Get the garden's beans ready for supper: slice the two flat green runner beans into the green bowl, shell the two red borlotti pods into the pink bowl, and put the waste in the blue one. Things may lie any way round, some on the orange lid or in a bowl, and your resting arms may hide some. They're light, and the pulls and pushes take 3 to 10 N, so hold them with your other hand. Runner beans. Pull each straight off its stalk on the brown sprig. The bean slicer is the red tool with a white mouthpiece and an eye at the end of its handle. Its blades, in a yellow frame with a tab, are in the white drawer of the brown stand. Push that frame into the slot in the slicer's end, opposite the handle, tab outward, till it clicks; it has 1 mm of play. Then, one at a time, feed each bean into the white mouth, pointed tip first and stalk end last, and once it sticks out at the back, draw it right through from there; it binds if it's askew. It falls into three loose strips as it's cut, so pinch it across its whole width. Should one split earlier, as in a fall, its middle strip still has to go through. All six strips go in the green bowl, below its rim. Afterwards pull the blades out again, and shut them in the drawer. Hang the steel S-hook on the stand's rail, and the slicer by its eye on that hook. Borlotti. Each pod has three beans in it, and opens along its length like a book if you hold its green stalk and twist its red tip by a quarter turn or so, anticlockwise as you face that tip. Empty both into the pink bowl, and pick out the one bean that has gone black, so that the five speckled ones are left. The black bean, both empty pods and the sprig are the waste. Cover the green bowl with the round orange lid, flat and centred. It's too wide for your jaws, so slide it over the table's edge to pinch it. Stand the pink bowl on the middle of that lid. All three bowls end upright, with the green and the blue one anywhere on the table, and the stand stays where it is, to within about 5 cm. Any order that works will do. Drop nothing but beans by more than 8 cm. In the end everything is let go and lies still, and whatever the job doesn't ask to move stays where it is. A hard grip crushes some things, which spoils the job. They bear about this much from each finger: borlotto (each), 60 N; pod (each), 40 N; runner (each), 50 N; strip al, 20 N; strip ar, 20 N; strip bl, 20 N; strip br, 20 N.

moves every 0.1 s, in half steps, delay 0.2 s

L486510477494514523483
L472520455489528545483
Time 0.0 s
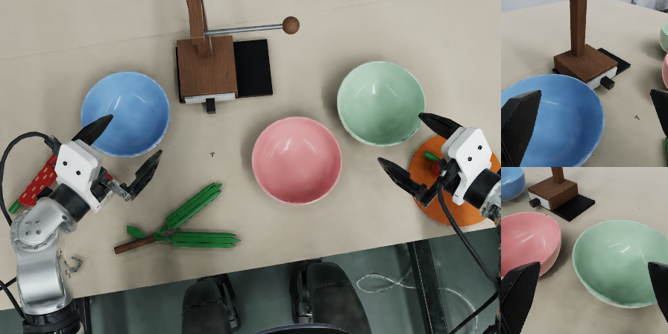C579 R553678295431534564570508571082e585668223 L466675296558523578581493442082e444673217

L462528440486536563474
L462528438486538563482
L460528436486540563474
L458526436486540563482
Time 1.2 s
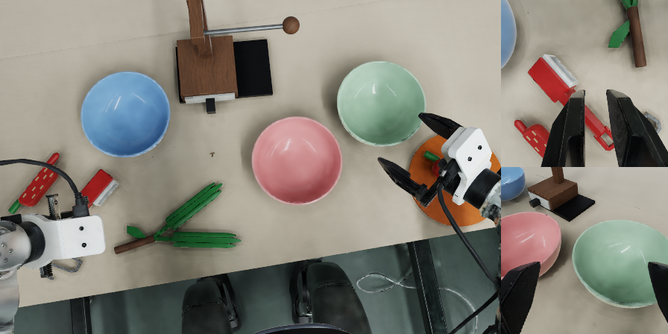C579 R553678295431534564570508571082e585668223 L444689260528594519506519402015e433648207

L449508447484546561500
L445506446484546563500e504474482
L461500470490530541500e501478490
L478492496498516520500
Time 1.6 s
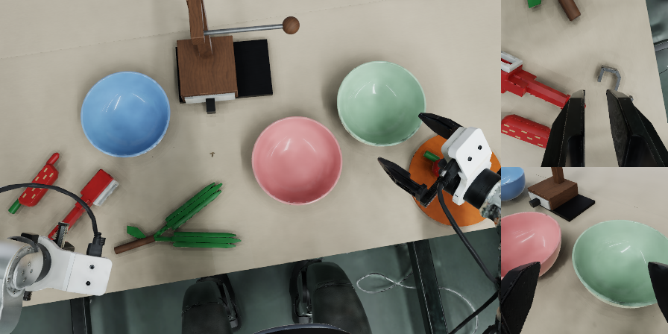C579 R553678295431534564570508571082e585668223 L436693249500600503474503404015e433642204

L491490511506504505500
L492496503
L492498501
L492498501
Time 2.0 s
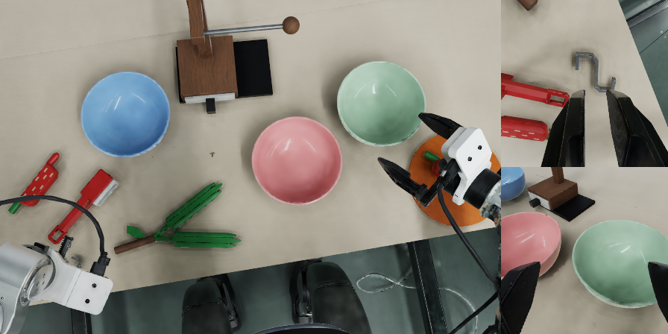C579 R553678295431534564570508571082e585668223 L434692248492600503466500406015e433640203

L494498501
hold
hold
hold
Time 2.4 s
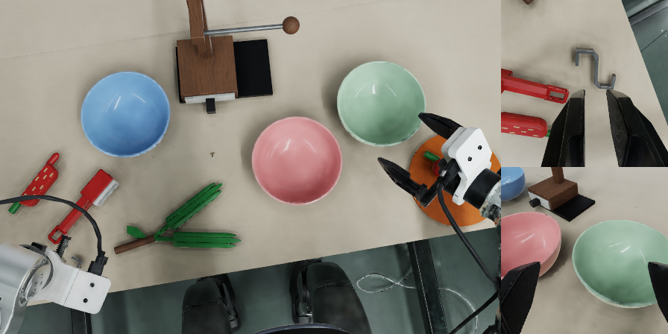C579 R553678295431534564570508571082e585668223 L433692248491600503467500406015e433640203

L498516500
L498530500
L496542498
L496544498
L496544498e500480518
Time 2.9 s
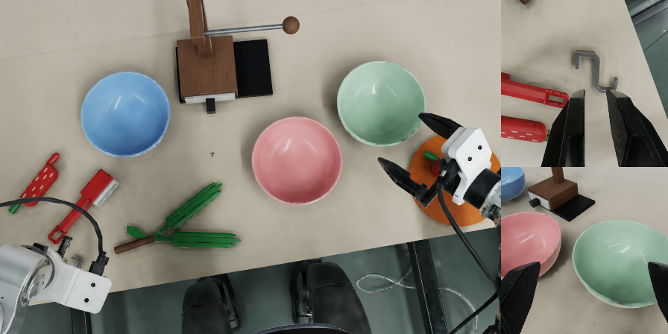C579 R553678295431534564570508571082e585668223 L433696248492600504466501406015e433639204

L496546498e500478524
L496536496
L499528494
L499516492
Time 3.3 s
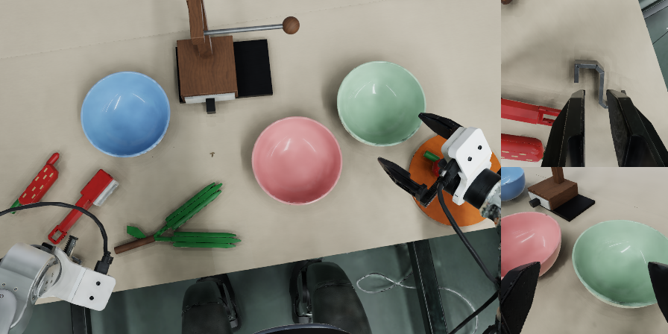C579 R553678295431534564570508571082e585668223 L432702249491599504465501406015e433637207

L498508496
L498504496498498502485
L498504496498498502485
L500504496
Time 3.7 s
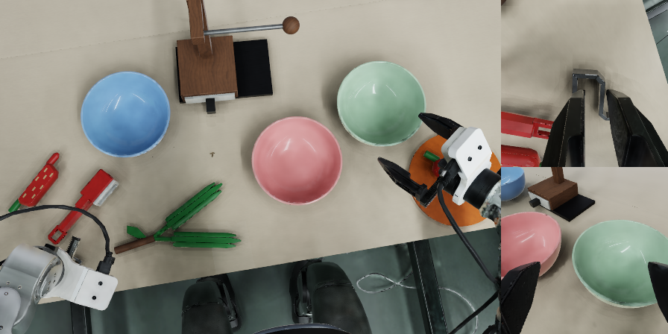C579 R553678295431534564570508571082e585668223 L432704248491600503466500406005e433636208

L500504496
L500504496
L500504496
L500486496
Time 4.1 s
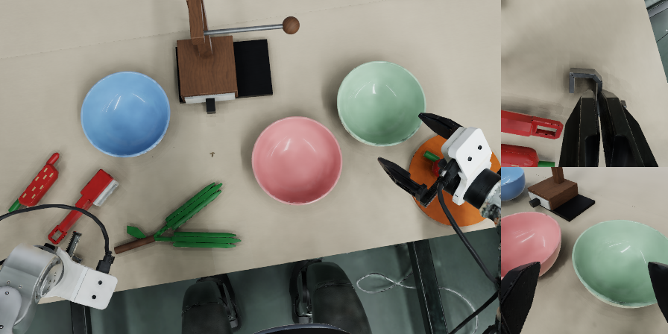C579 R553678295431534564570508571082e585668223 L432704248490599503466500406003e433636208

L500468496
L502450502
L506438517508502497498
L505458513
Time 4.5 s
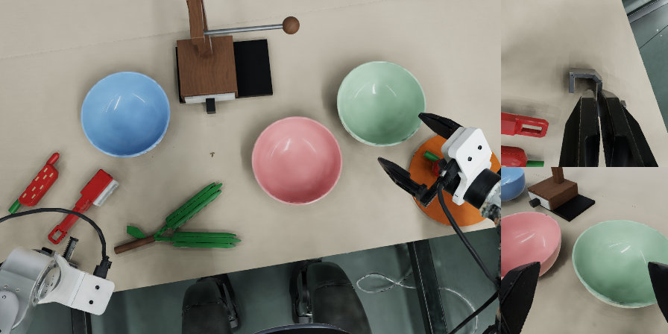C579 R553678295431534564570508571082e585668223 L431701247489599501468498405003e433636206

L503478506
L504490504
L504494502
L504496502
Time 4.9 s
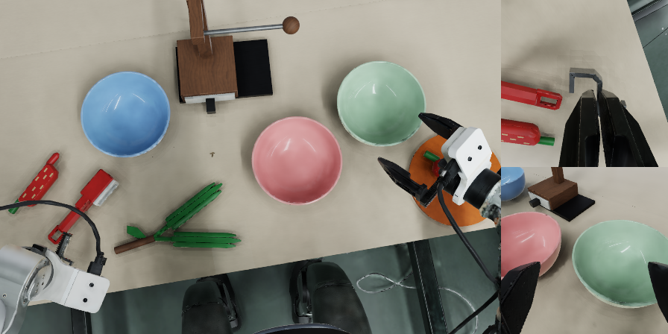C579 R553678295431534564570508571082e585668223 L431696248490599503467500405003e433638204

L504498502
hold
hold
hold
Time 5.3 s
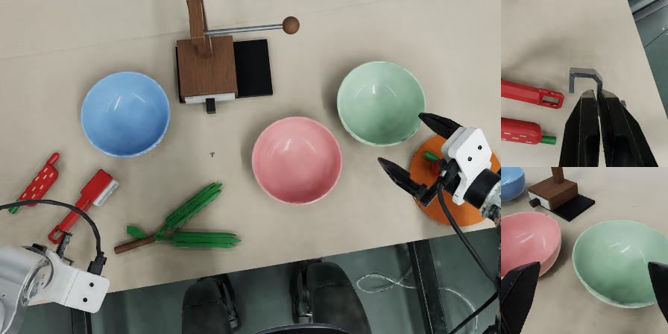C579 R553678295431534564570508571082e585668223 L432696248490599503467500406003e433638204

hold
R465502492490496497483 L526492517510486481498
R429504485481494492483 L553488533520470460498
R400504478473488489473 L570484543528458444498
R396508474471488489482 L574484544528456438498
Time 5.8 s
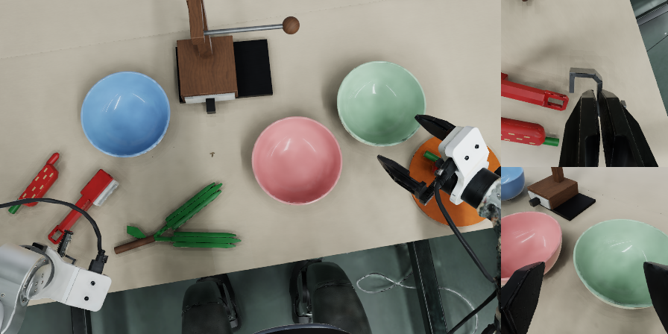C579 R548678294431537562570510571066e584668226 L436695251500600508474508404003e433639204

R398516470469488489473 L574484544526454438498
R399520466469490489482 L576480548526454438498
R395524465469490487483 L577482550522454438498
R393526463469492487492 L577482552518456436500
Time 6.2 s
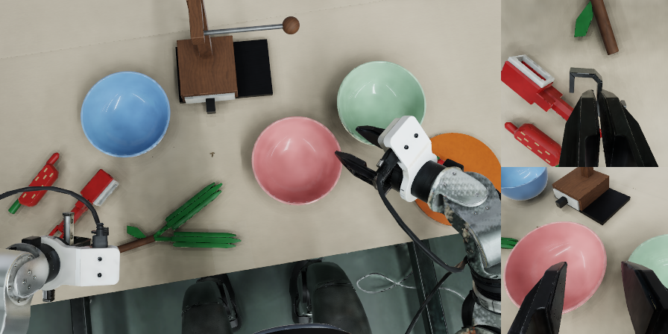C579 R530677292430549552566517573032e578669239 L449691259530591530507529405000e433645202

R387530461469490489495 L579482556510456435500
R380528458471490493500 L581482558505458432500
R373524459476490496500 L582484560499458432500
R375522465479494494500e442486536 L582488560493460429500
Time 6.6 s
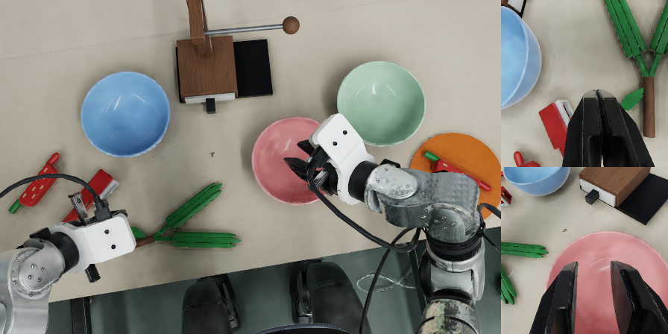C579 R511680288432560543566524572024e565671251 L463686272551569551544531416000e434653204

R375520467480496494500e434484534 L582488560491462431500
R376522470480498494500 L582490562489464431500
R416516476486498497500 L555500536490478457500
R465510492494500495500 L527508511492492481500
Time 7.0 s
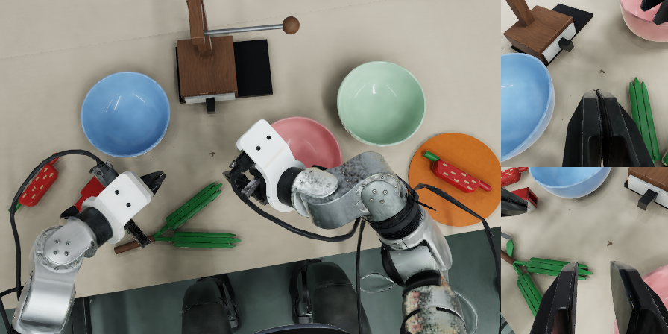C579 R489683282432566533564531570024e554670256 L478680285561544566571506430000e437662211

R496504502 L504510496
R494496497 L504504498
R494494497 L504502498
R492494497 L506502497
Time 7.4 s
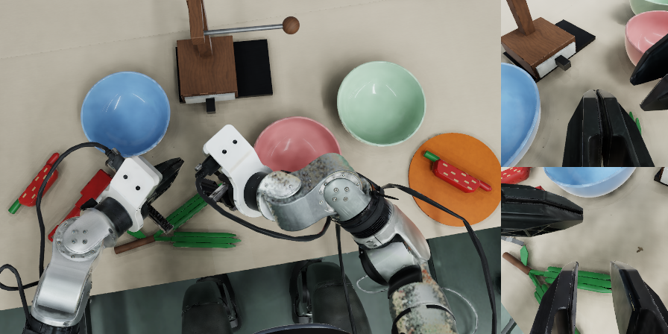C579 R485685281434568532566532568024e549669257 L480681287562541567575498433000e439667214

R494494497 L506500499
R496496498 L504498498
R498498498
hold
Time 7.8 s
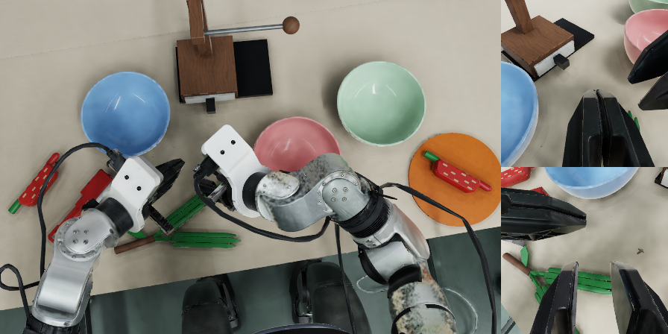C579 R485685281434568532566531569024e549669257 L481681287562541567574497433000e439665214

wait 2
L470512481486512521514
L439524462470526541510
L412532451458532558515
L409536447456532560508
L407536441453524564509
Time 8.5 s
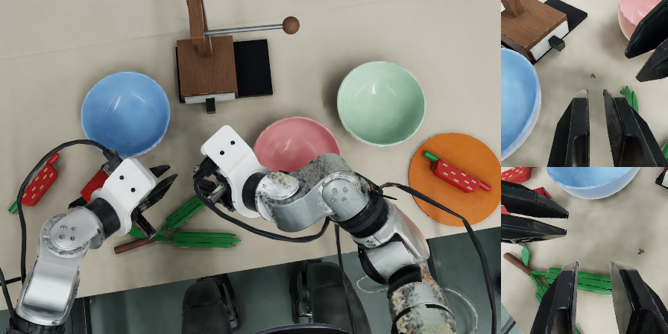C579 R485684281434568532565531569024e549669257 L474683281560561551564501423014e435657215

L408534437453520566505
L410528435453512570500
L412524431453506572500
L413520427452500576500
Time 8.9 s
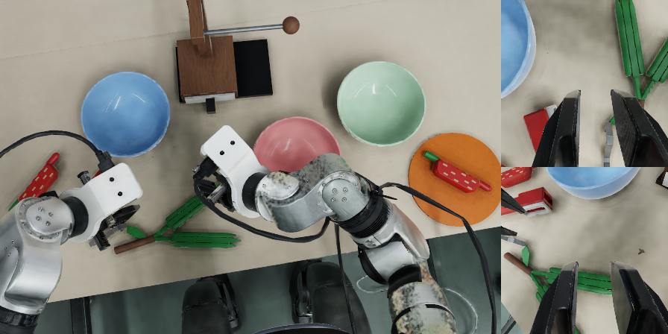C579 R485684281434568532565531569024e548669257 L460688271537590523550501414022e433644219

L409518425454496578500
L435514449469494553500
L459510472485494529500
L481506492495496510500
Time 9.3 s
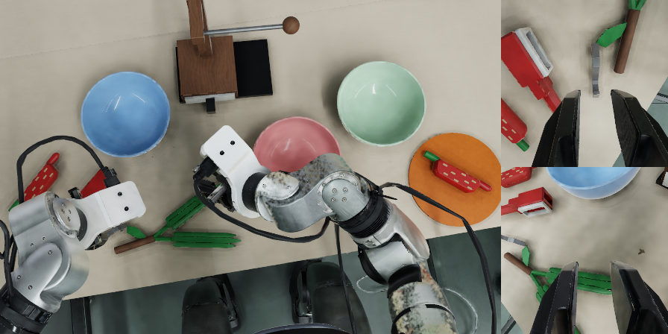C579 R485684281434568532565531569024e548669257 L448690260499600499547499412022e433639222

L488500501
L488498503
L489498505
L492498503
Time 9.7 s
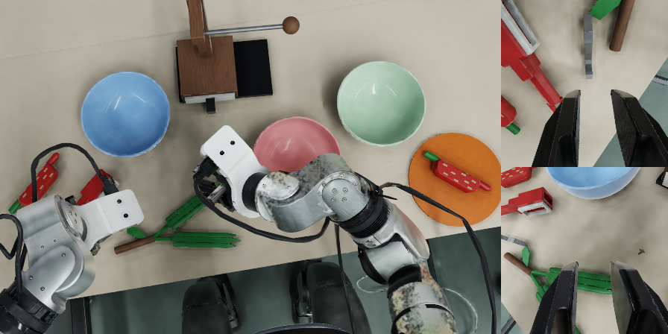C579 R485684281434568532565531569024e548669257 L447691258496600496548498412022e433639223

L494498501
hold
hold
hold
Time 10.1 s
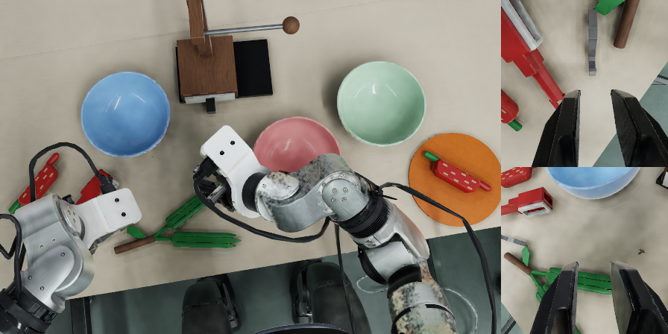C579 R485684281434568532565531569024e548669257 L446691259495600497549499413022e433639223

hold
L498516502
L496530502
L498542502
L500542502
L500544502502498498500
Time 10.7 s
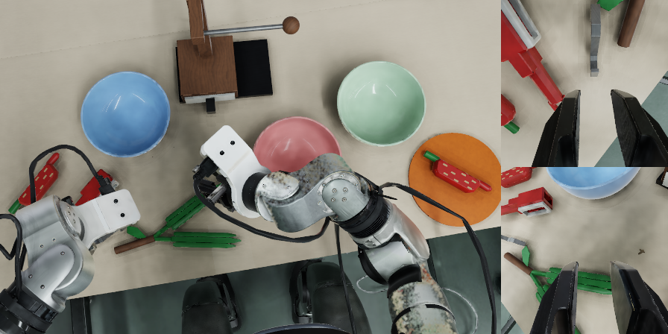C579 R485684281434568532565531569024e548669257 L445695258495600496549499413022e433641223

L498544502
L500534502e501508506
L504522502e501504506
L507514495
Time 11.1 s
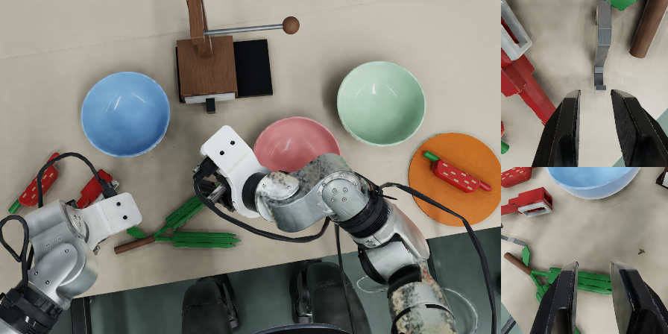C579 R485684281434568532565531569024e548669257 L443702259494600499550502413022e433644223

L505510494
L507506495496500498478
L507506495496500498478
L509504495496500498490
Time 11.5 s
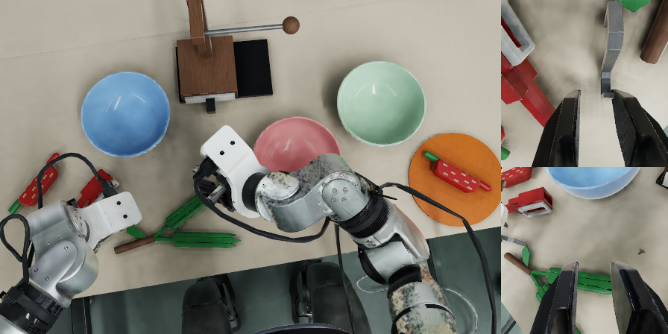C579 R485684281434568532565531569024e548669257 L443703259494600498550502413010e433644223

L508504497498502498494
L506504497498500498494
L506504497498502498494
L504486496
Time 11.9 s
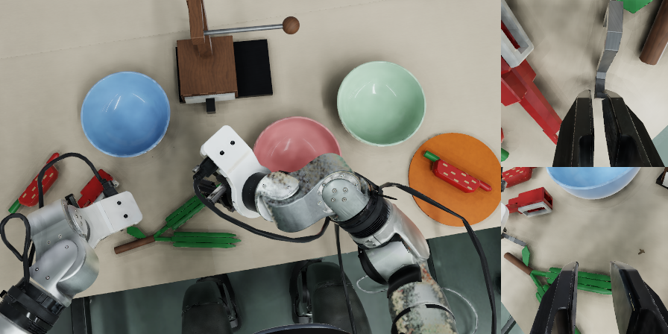C579 R485684281434568532565531569024e548669257 L444703259494600498550501413007e434644223

L502468498
L500452498
L496446502
L498462504
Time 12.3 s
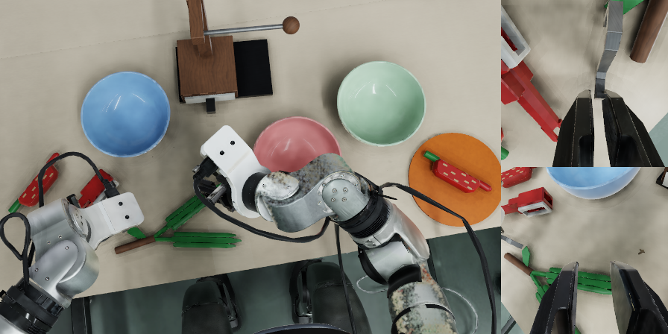C579 R485684281434568532565531569024e548669257 L444699258495600496549499413007e433642223

L498480504
L496492504
L496492504
L496494504
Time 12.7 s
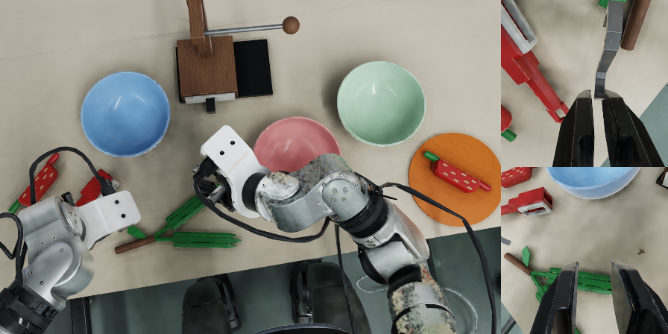C579 R485684281434568532565531569024e548669257 L445695258495600496549499413007e433640223

L496492504
L496494504
L498496504
hold
hold
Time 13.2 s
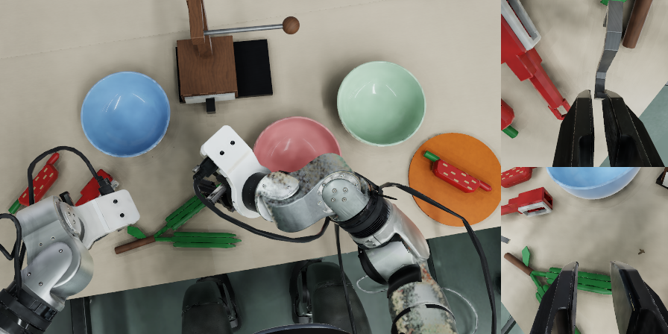C579 R485684281434568532565531569024e549669257 L444695259495600497549500413007e433640222

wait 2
R526492517508504505509 L522486522518492478494
R555486532515510508509 L546472545535484455494
R578480544521516510515 L564460563548480440494
R582478546523516510510 L573450576557480435494
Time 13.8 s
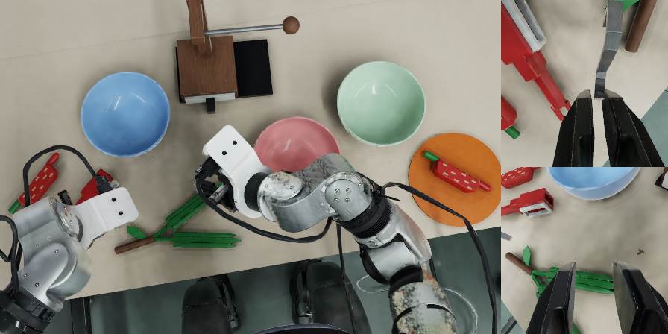C579 R488683283433565535565530569032e552670256 L447694261504600504554501416007e433639220

R582474546523516510515 L575444578559478435494
R584476548523516510510 L576436584561478436494
R584474547523516510514 L581430590562474438494
R586474547523516508509 L586430589562468440494
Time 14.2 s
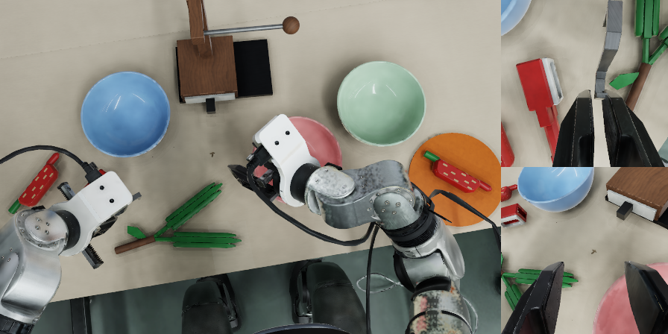C579 R502680290432556548569526567050e563670252 L458688272536586535566503425007e433642215

R586470549525516509505 L592432587559460448494
R586470547525516509500 L596436586555456453494
R588470545525514509500 L604442585546448464494
R590468545525514509500 L608450583537442470494
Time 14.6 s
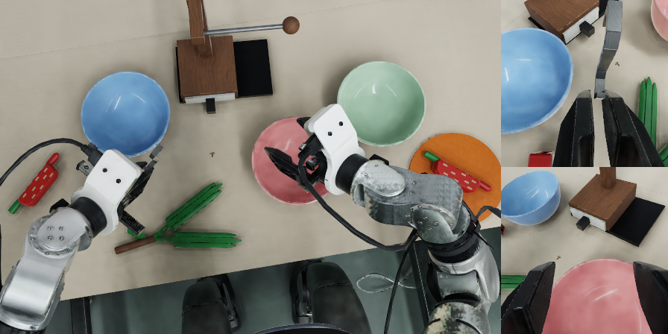C579 R516677297434546559573522565059e573669246 L474676290547551572583503445007e437656219

R592468545525514507500 L615460578528440477494
R592468543525514507500 L613468578524436482494
R596470544526514505500 L611468579523434486494e671544597
R596468544526514505500 L606464583527432487494
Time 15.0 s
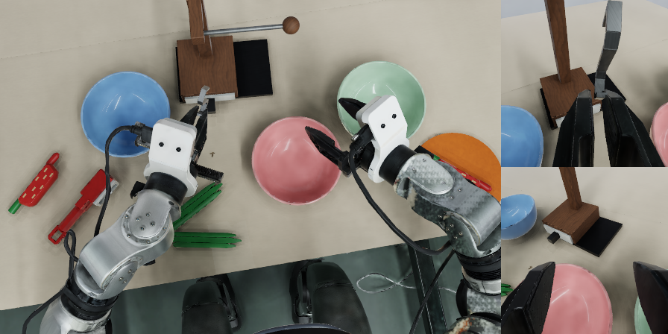C579 R530672303435534568575518563059e580667239 L495665307523525594597494478007e454672234

R569478531518510502500 L565476553521454494494
R540488518510508499500 L526488521512478503494
R521496508504504498500 L502494500506494505494
R518500504 L513490495
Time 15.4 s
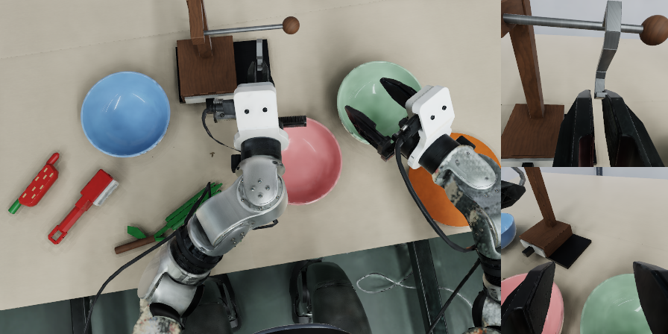C579 R540669308437524574577514562059e583666236 L506662318494515599599490508007e475675246

R518502504 L515488495506504501494
R516502504500506496500 L515488495506504501494
R512500503 L513488495
R508500503 L508492497
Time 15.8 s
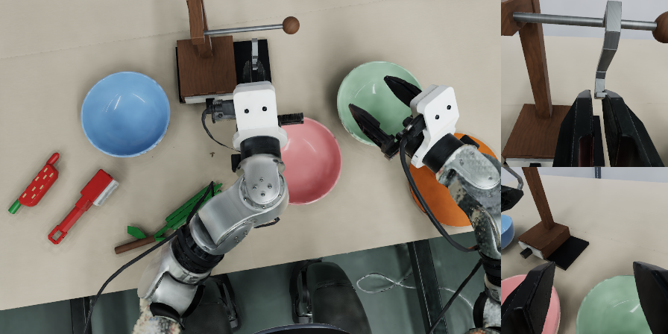C579 R541668308437524574578514561059e584666235 L506662318493514599599491508007e475675246

R504502500 L506494499
L504498498
hold
hold
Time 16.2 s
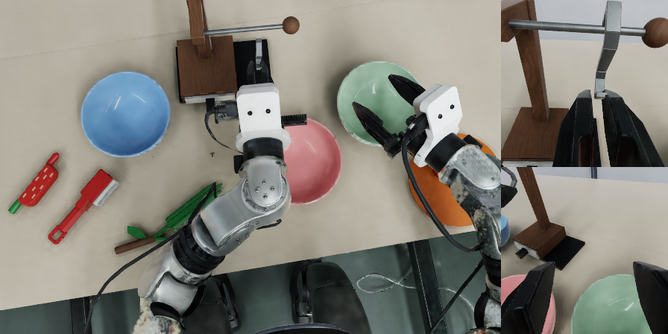C579 R542668308439524575579513560059e584665235 L507660318494513599599490507007e476675246

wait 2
L501502514504500500494
L503500528508502501494
L502502536508502501494
L500504536506500501494
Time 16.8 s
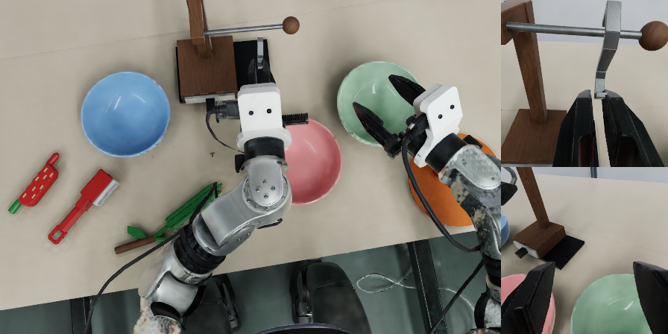C579 R542668308439524575579513560059e584665235 L507660320495511599599490506007e476675246

L499508530
L500510524
L498514516
L499516510
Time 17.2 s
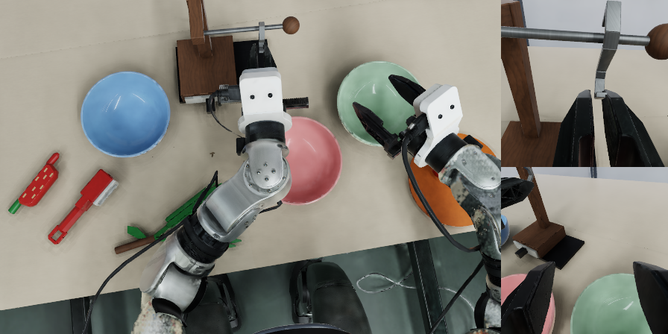C579 R542668308439524575579513560059e584665235 L508662325495508600599490506007e477673247

L500510504
L500508502
L500504502500500500524
L500502502500500500524
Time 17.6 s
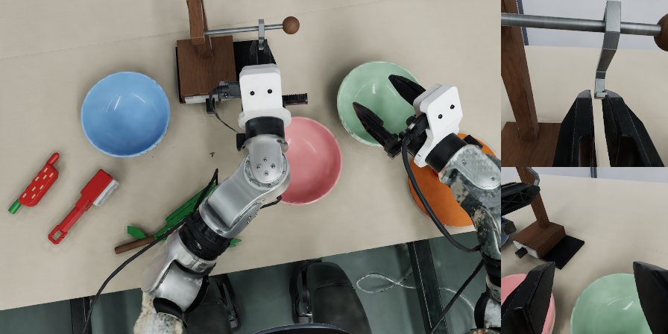C579 R542669308439524575579513560059e584665235 L508663326495508600599490506007e477673247

L500502500500500500518
hold
hold
hold
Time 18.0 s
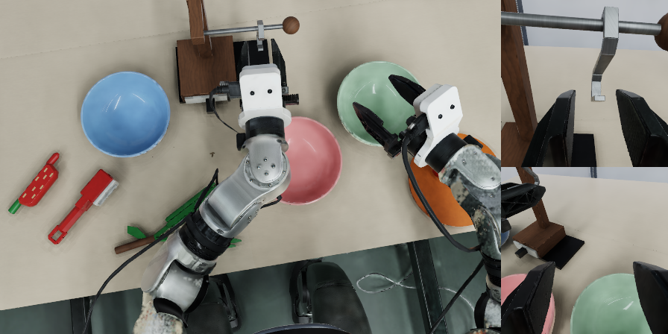C579 R542669308439524575579513560059e584665235 L508663326495508600599490506030e477674247

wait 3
L500500484
L501498472
L501494466
L500494478
L502498480
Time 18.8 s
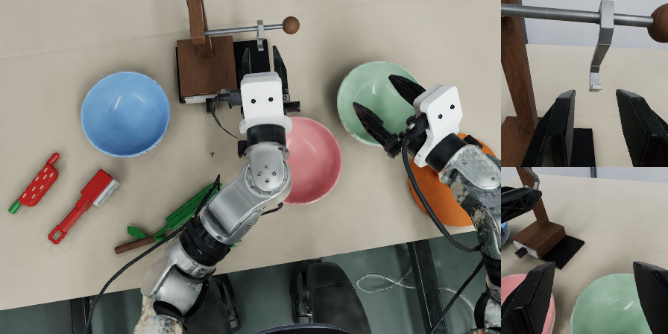C579 R542669308439524575579513560059e584665235 L508663322495507600599489506030e477675246

L502500482
L502500480
L502500482
L502502482
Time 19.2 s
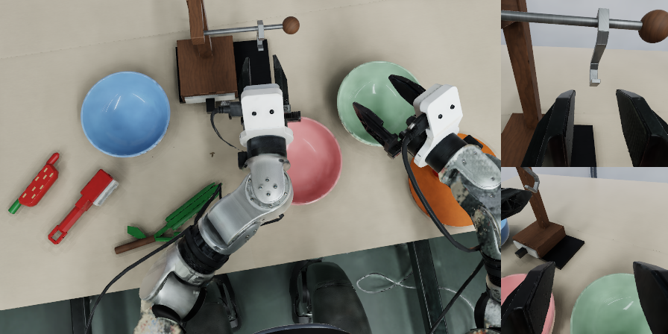C579 R542669308439524575579513560059e584665235 L508662319494507600599490506030e476676244

L500502482
L499502486
L501502492
L500504496
